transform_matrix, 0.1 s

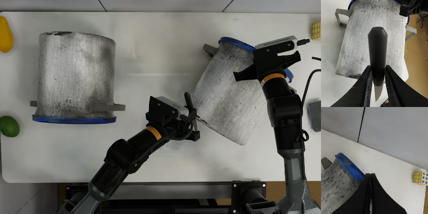R 493 -250 263, 65 0 -76, 30 -92 26, 0. L 330 -55 298, 37 -70 -62, -25 -71 65, 17. Camera 407 33 1097, -8 -2 -100, -1 -100 2
right matrix: 0.697 0.305 0.649 0.493 0.403 -0.915 -0.003 -0.250 0.593 0.264 -0.761 0.263; gripper: 0.000
left matrix: 0.896 -0.252 0.366 0.330 0.084 -0.714 -0.696 -0.055 0.436 0.654 -0.618 0.298; gripper: 0.017

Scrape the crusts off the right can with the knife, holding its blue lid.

right matrix: 0.717 0.304 0.628 0.490 0.397 -0.918 -0.008 -0.252 0.574 0.255 -0.778 0.256
left matrix: 0.729 -0.495 0.473 0.370 0.016 -0.679 -0.734 -0.078 0.684 0.543 -0.487 0.340; gripper: 0.000
